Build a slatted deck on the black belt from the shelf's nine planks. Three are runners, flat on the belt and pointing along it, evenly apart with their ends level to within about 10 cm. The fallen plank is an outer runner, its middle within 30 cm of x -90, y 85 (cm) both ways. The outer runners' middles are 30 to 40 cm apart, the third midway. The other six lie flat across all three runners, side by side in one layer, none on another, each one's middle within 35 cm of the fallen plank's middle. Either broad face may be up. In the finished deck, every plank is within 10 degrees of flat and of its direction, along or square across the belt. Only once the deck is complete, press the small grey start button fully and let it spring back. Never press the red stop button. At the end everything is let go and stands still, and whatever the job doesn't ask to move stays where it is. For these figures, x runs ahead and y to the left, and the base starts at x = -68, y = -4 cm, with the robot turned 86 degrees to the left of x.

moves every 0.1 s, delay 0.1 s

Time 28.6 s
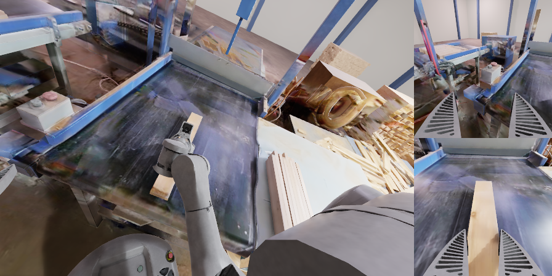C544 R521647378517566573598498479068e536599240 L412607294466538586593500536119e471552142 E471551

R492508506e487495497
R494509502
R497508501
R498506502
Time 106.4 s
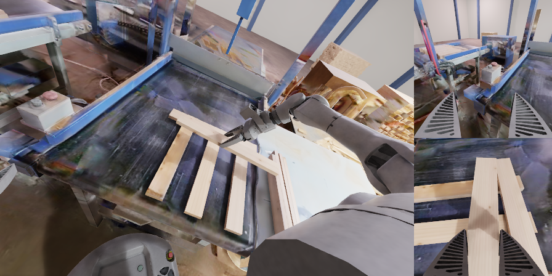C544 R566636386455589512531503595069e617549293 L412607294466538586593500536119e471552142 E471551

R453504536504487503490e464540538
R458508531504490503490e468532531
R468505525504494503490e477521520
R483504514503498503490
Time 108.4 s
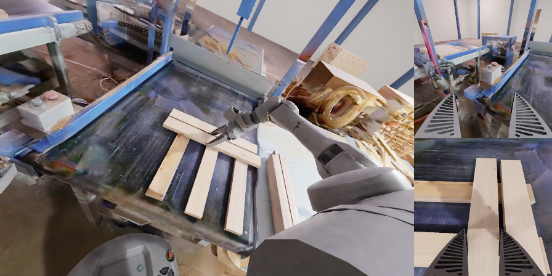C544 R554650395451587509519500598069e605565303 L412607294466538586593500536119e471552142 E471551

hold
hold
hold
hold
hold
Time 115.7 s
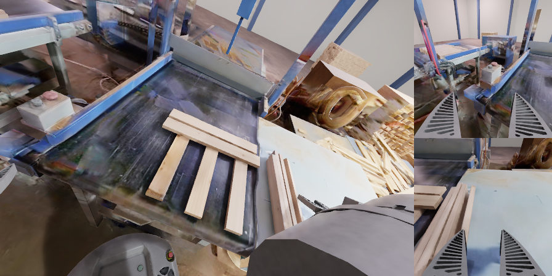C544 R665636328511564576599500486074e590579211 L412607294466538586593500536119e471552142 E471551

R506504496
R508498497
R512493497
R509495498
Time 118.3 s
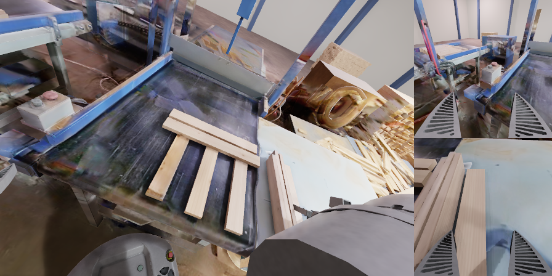C544 R664651324509579561599500485118e597577215 L412607294466538586593500536119e471552142 E471551

R500503501
R497504502
R498503502
R499501502
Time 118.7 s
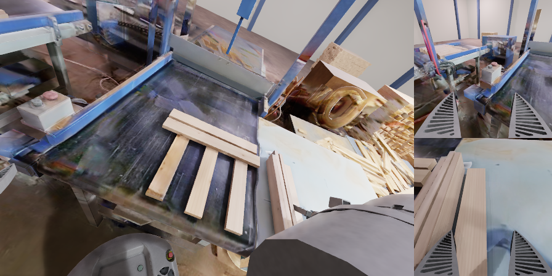C544 R664651324509579561599500485119e597577215 L412607294466538586593500536119e471552142 E471551

R499501502
hold
hold
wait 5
R500500500499500500460
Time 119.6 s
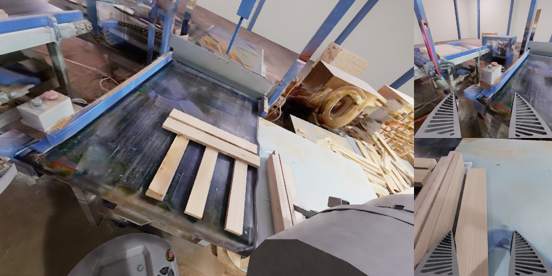C544 R664652325509579561599500485119e597578215 L412607294466538586593500536119e471552142 E471551

R500500500499500500460
R502500499500500500460
R501500500500500500460
R501500499500500500460
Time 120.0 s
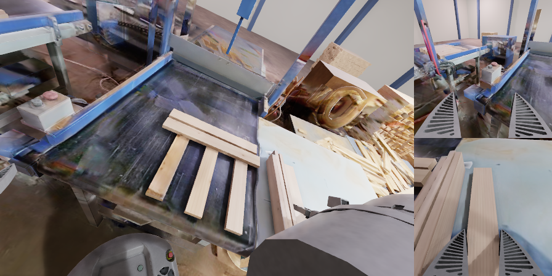C544 R663652325509579560599500485069e597578215 L412607294466538586593500536119e471552142 E471551

R500500499500500500460
R500500500500500500460
R500490500
R500480500
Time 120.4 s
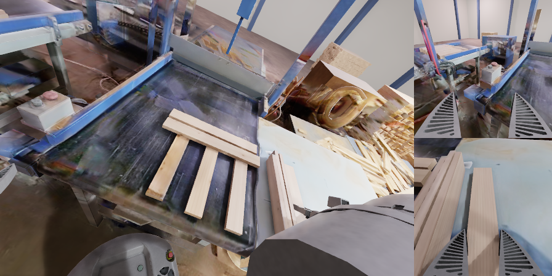C544 R664651325509579560599500485069e597577215 L412607294466538586593500536119e471552142 E471551

R500465500
R499455500
R498456501
R497461501
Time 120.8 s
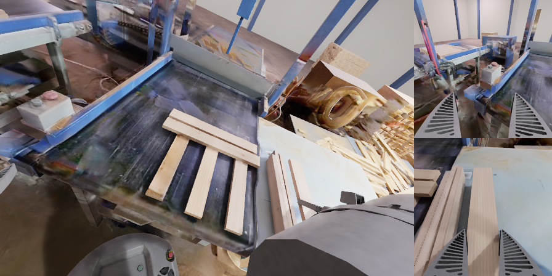C544 R664637324510579561599500484069e600574214 L412607294466538586593500536119e471552142 E471551

R497478501
R497493501
R497498501
R498498501
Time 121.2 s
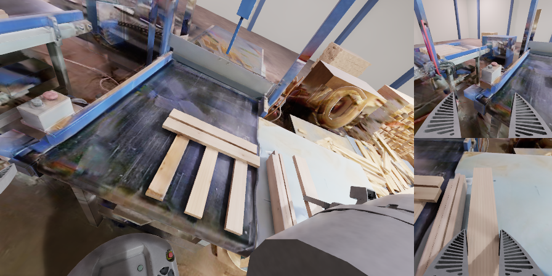C544 R664630324510579560599499485069e603572214 L412607294466538586593500536119e471552142 E471551

R498498501
R498498501
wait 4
R495500503500498500490
R490500505500496500490
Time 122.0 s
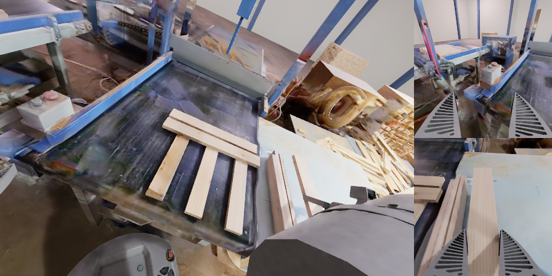C544 R663629325509579560599500485069e603571214 L412607294466538586593500536119e471552142 E471551

R480501510500492500490
R473501513499490500490
R469501514499489499490
R468501515500488499490
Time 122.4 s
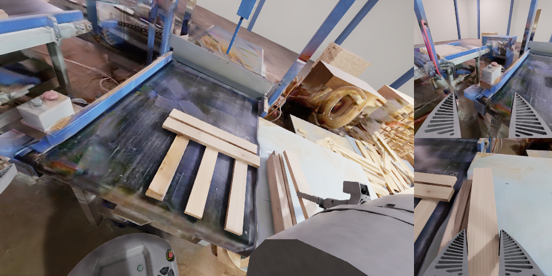C544 R654629329502579561600500497069e604570213 L412607294466538586593500536119e471552142 E471551

R468501515500487500490
R469501515500487499490
R468501516500487499490
R467500516500488500490
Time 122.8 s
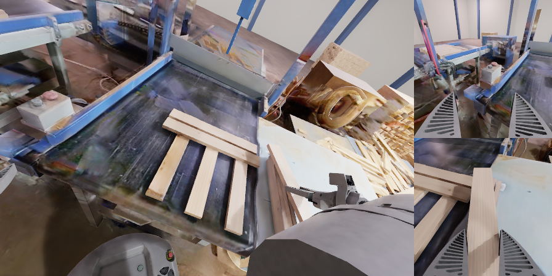C544 R641629335491579560599500514069e606567214 L412607294466538586593500536119e471552142 E471551

R467500516500488500490
R467501516500487499490
R467501516500487499490
R467501515500487499490
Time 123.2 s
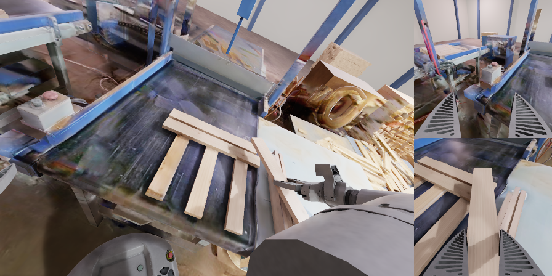C544 R625629342479579558594500534069e610566218 L412607294466538586593500536119e471552142 E471551

R467501515500488500490
R467501516500488500490
R468501517500487499490
R468500517500487499490
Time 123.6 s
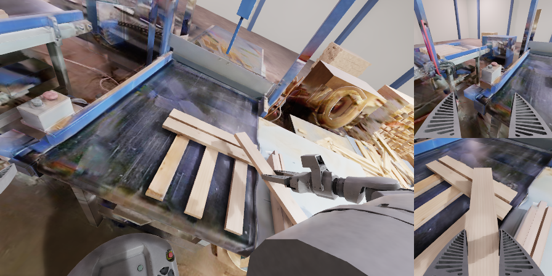C544 R613629347471579554588500548069e614565222 L412607294466538586593500536119e471552142 E471551

R467500517500488500490
R467500518500488500490
R467499519501487500490
R467499519501487500490
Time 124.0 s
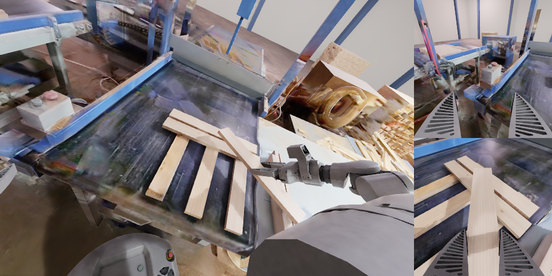C544 R599630352462580547578501563069e618564231 L412607294466538586593500536119e471552142 E471551

R468499519501488500490
R468499519501488499490
R467499519501487499490
R467499519501487500490
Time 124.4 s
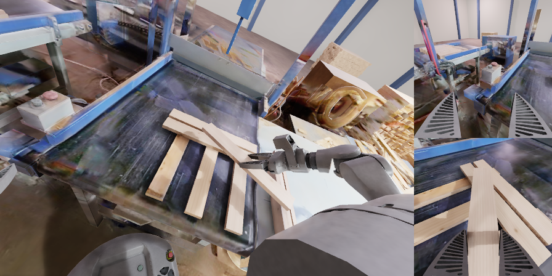C544 R586630358454580540566500575069e621563241 L412607294466538586593500536119e471552142 E471551

R468498519501488500490
R468498519501488500490
R467498520501487500490
R467497520501487500490
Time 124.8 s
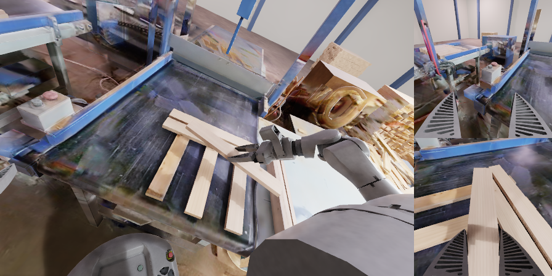C544 R571631365447580529549501587069e623562256 L412607294466538586593500536119e471552142 E471551

R466495520501488500490
R466495521501488500490
R467497521502487500490e498487540
R468498522502488500490e496486541
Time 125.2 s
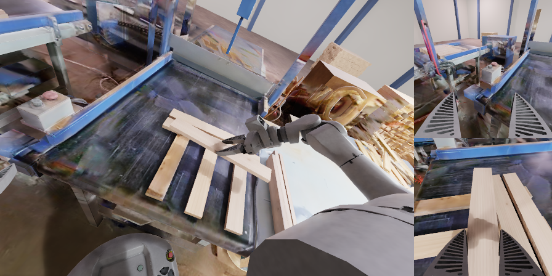C544 R558631369443579520535502594069e622560269 L412607294466538586593500536119e471552142 E471551

R476510519502491499490
R484517518503494499490
R492510513502497500490
R498508511e493513506
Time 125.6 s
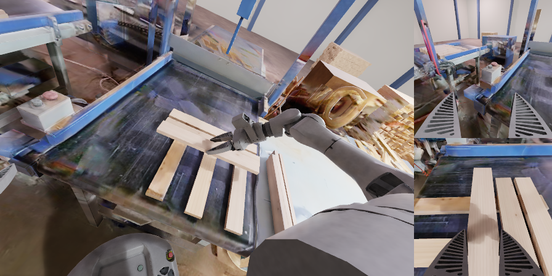C544 R549637373441580513524502597069e620557280 L412607294466538586593500536119e471552142 E471551

R500514508e492519501
R498512508
R499508507
R501508506
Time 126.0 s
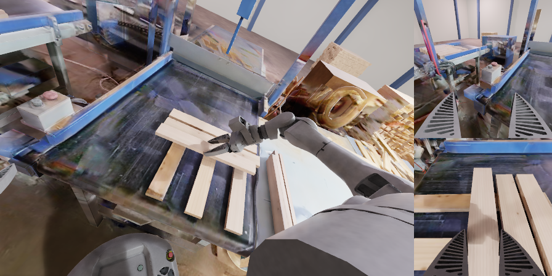C544 R549643374441579513523501597069e618561281 L412607294466538586593500536119e471552142 E471551

R501508505e494514498
R501507505e493516498
R498505504
R499505503
